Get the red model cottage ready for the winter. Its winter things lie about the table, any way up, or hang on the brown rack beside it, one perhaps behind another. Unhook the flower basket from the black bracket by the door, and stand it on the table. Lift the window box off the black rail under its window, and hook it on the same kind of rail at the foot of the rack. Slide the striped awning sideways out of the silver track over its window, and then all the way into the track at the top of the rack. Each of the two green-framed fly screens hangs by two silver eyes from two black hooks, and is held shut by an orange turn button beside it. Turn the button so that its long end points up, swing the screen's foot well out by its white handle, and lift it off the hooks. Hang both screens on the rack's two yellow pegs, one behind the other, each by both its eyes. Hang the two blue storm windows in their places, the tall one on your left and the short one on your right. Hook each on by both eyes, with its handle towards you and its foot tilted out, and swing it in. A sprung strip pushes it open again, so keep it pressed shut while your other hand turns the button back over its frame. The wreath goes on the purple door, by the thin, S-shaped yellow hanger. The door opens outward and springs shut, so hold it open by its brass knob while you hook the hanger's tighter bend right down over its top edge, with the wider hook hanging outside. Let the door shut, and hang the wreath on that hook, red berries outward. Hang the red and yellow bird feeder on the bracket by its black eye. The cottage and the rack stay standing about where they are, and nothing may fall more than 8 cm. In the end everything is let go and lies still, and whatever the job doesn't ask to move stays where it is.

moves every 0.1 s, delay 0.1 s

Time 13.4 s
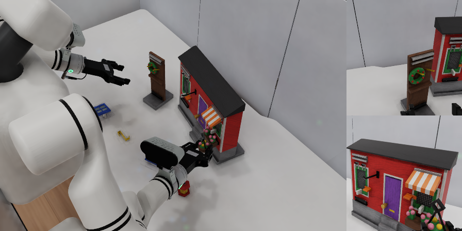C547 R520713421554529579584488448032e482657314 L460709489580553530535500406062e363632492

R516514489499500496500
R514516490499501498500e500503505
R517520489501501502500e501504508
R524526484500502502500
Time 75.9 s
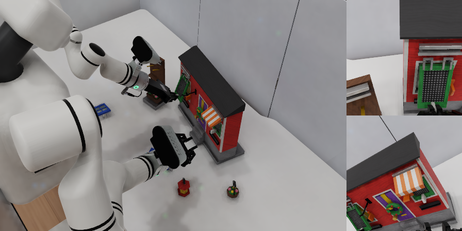C547 R510712424556546569548550428022e471662315 L499721476562572530543500410006e411643486

L495496498496500507500
L497497499498499504500
L499497500
L499497499
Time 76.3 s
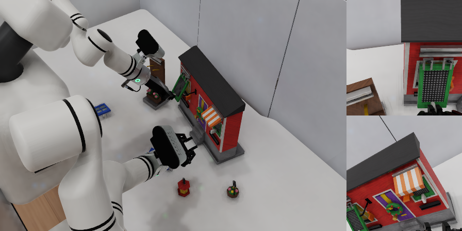C547 R510712424556546569548550428022e471662315 L497720475555579527544500410006e414637488

L499497499
L499497499
L497498499
L495498498
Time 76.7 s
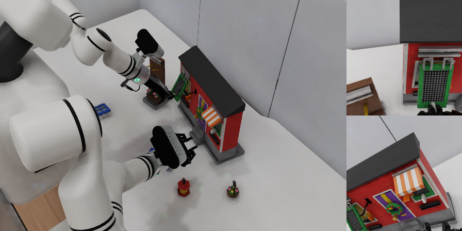C547 R510712424556546569548550428022e471662315 L496719475555579527544500410006e414637488

L493498498
L489499498
L487500498501498500500
L481501501502494500500
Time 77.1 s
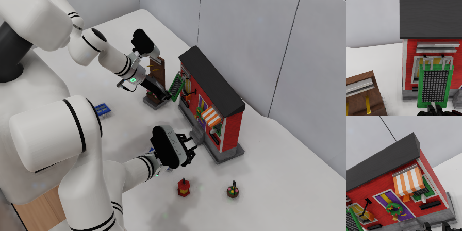C547 R510712424556546569548550428022e471662315 L493718474555579527544500410006e413637489

L477500501502491500500
L470500505502489500500
L467498509502488500500
L473499508501490500500
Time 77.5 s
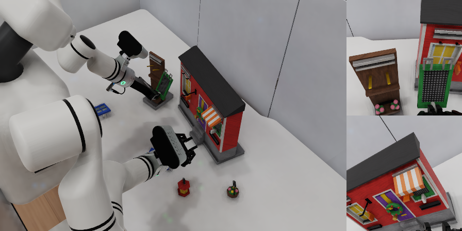C547 R510712424556546569548550428022e471662315 L483717475551578537556502417006e411641487

L480503509500492499500
L483505511500493499500
L484506512500494499500
L488504510500495499500
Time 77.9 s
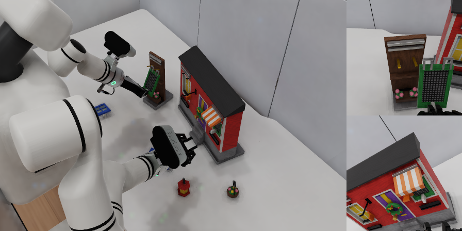C547 R510712424556546569548550428022e471662315 L475718479548577542565501424006e406645486

L490504508500496499500
L495502505
L496503504500498500500
L497504504
